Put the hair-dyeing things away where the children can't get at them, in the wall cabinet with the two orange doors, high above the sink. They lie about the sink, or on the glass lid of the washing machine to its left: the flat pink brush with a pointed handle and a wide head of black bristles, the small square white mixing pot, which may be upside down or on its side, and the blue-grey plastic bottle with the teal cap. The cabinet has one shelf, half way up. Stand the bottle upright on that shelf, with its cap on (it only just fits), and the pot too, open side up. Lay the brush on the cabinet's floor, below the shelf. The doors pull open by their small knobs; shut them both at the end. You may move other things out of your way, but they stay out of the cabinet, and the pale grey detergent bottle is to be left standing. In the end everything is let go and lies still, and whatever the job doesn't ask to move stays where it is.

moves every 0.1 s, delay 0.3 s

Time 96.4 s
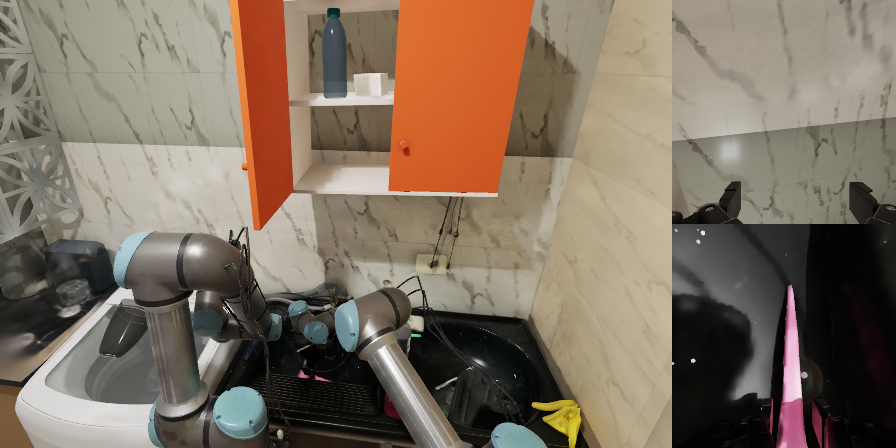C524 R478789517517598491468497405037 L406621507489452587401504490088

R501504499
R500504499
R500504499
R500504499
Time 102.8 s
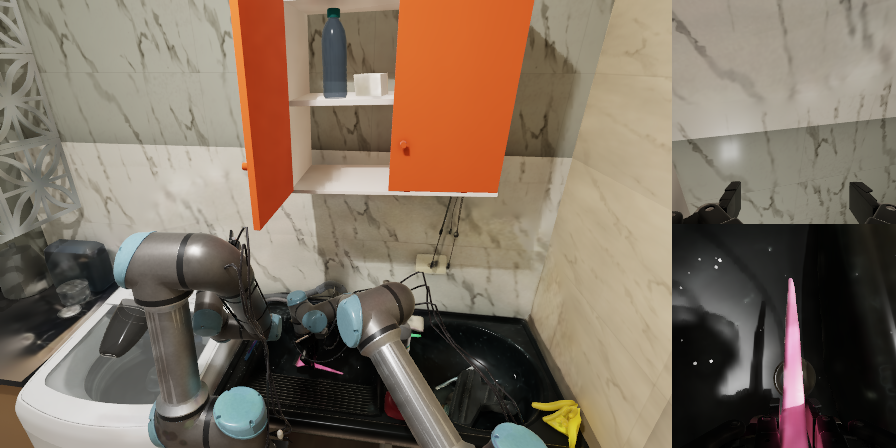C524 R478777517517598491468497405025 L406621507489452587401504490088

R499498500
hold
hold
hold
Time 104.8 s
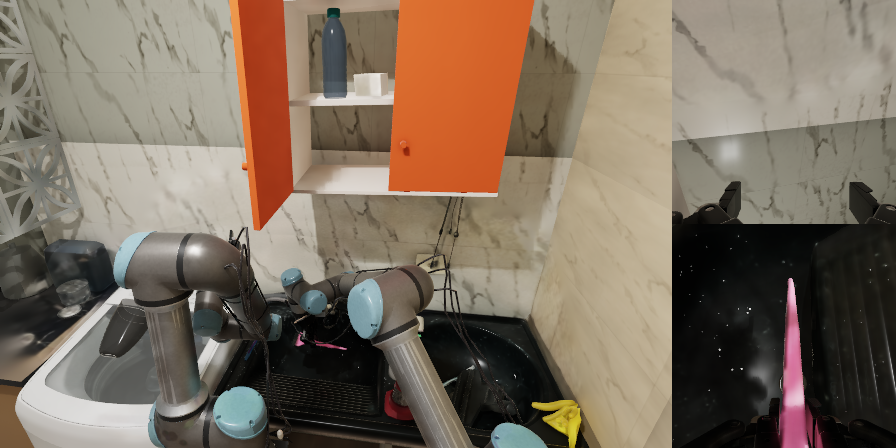C524 R480741510522597506477511403025 L406621507489452587401504490088

R516430480512492497490
R518423478514492497490
R519416475515491497490
R520412474516490497490
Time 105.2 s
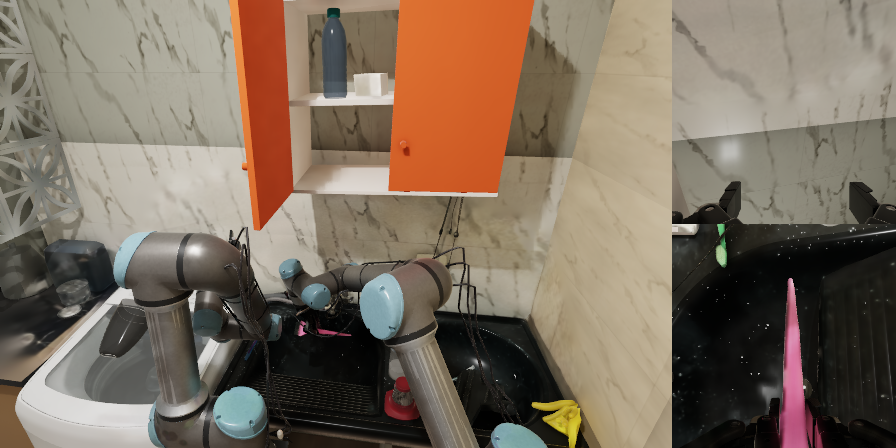C524 R484723505524595517484522404025 L406621507489452587401504490088

R516433479512492497490
R517432479512492497490
R517430479513492497490
R519423476514492497490
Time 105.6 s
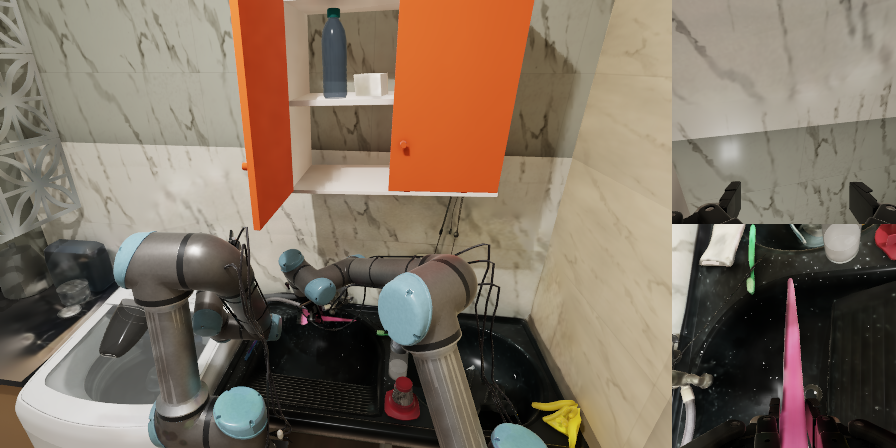C524 R488703500525592530492533406025 L406621507489452587401504490088

R520416474516491497490
R520412473516491497490
R516433479513493497490
R516432479513493497490
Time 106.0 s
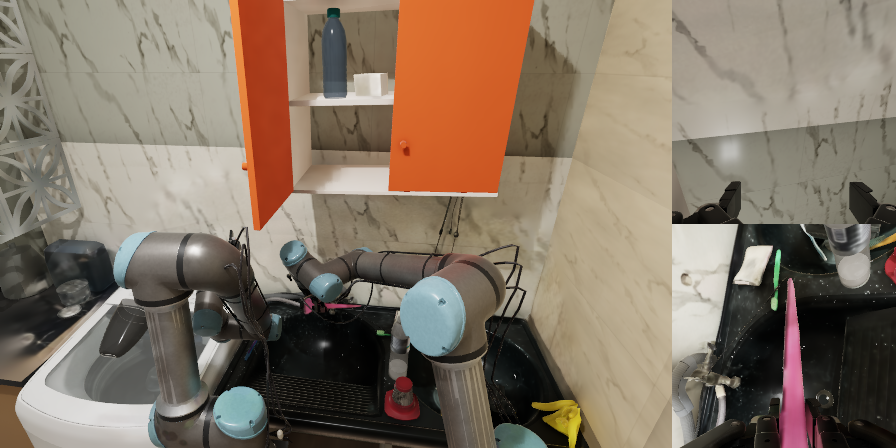C524 R491686494525587542499543410025 L406621507489452587401504490088

R515430479513493497490
R515422477514492497490
R515415476516491496490
R514410476516491495490
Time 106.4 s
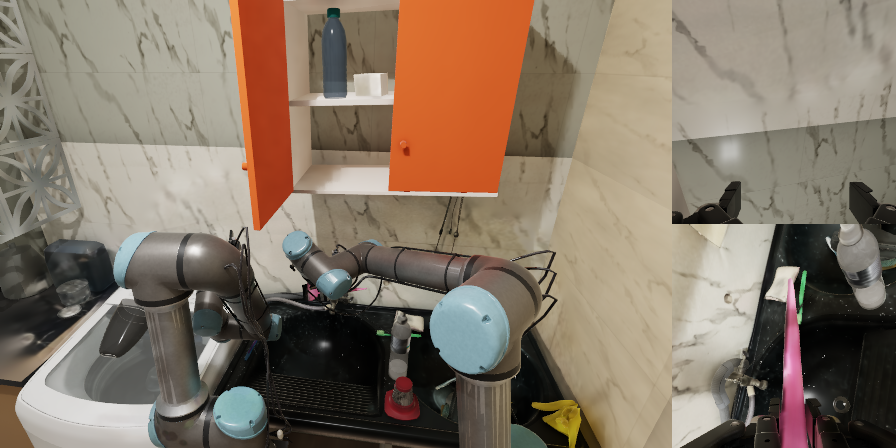C524 R495667489524581553506554416025 L406621507489452587401504490088

R511431482513494496490
R510429484513494496490
R509426485514495496490
R508417487515495495490
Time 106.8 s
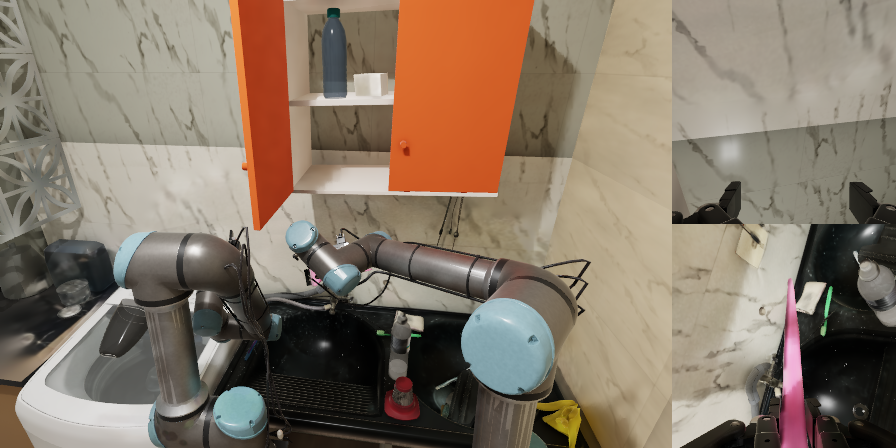C524 R498647483522573565514563424025 L406621507489452587401504490088

R507410489516495494490
R505429493513497495490
R504427496513498496490
R502424499514499496490
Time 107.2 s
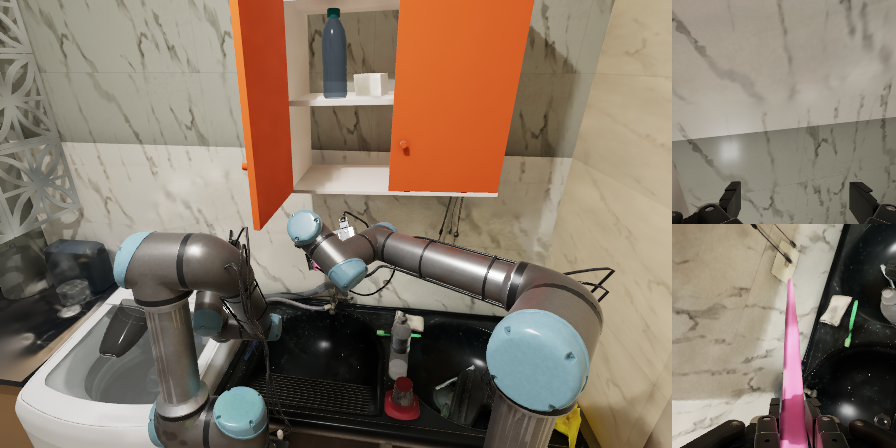C524 R500632480522566572519570431025 L406621507489452587401504490088

R501417506514501496490
R499411512515502497490
R497413525512503499490
R495416536510503501490
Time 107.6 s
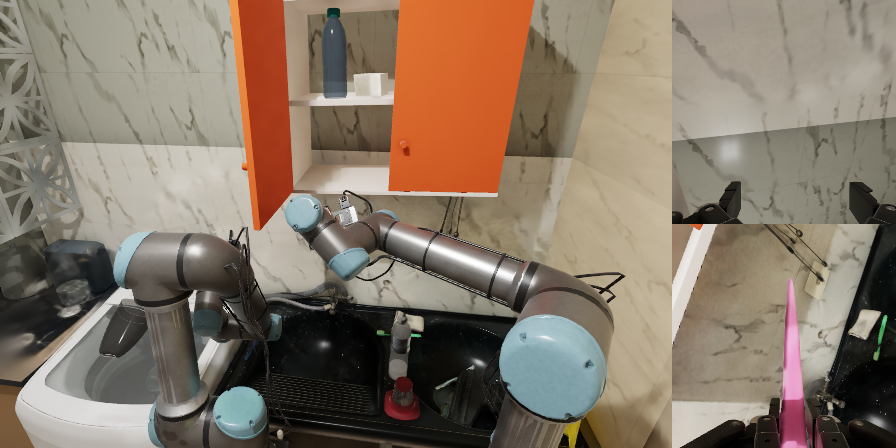C524 R501611478522554581524577441025 L406621507489452587401504490088

R495426550506503505490
R496435561502503508490
R500444569498504511490
R504449574496506514490
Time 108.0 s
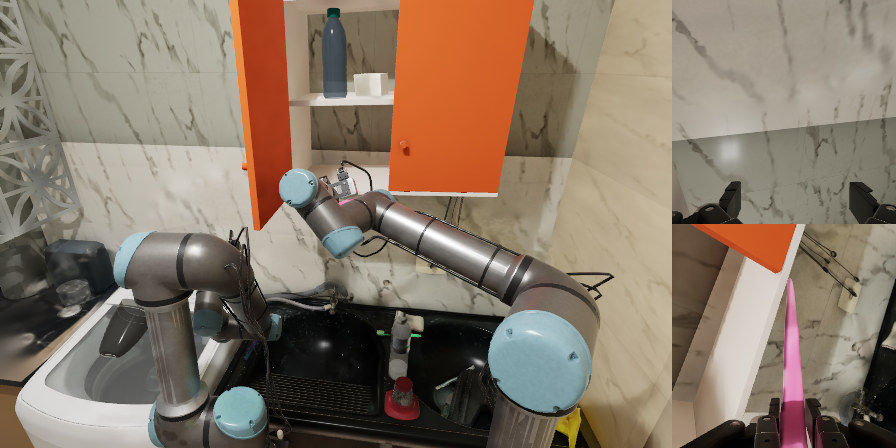C524 R501589483524545586524583450025 L406621507489452587401504490088

R507463564495508514490
R508475552495511514490
R509486541496512513490
R507494529496511510490
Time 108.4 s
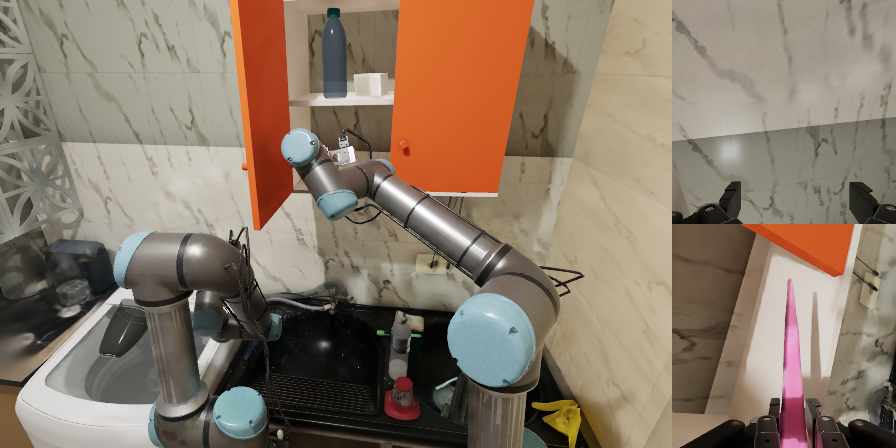C524 R501574498523547585515585449025 L406621507489452587401504490088

R507503523495511508490
R507509519493510507490
R507514517492510506490
R506515514492508505490
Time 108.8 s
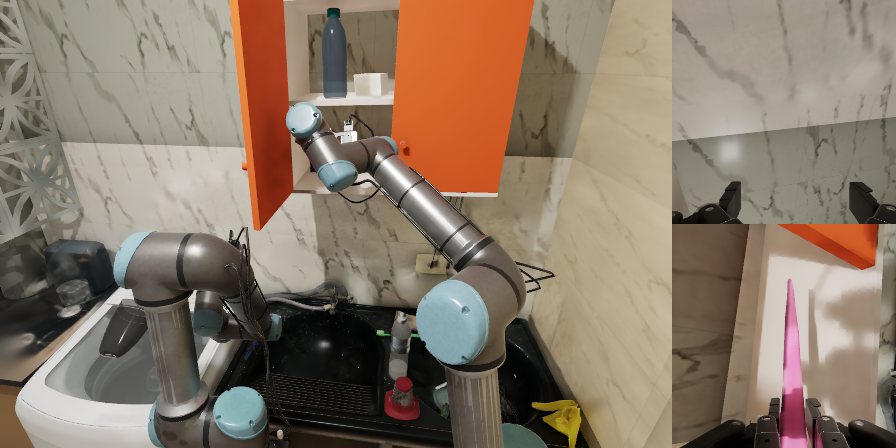C524 R503569508525552582501584446025 L406621507489452587401504490088

R506516513492506503490
R505516511492504502490
R504516511492502501490
R503516510492501501490
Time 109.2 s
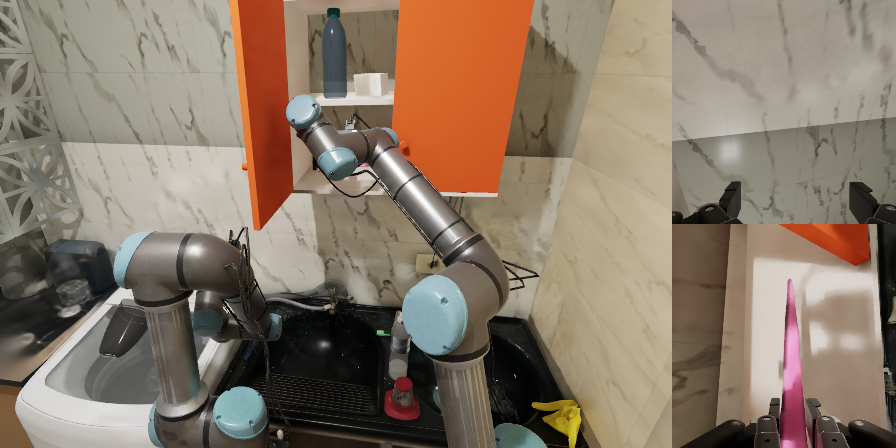C524 R505571512528558576492581442025 L406621507489452587401504490088

R503515510493501501490
R502514509494501501490
R502513508494501501490
R502512508495501500490
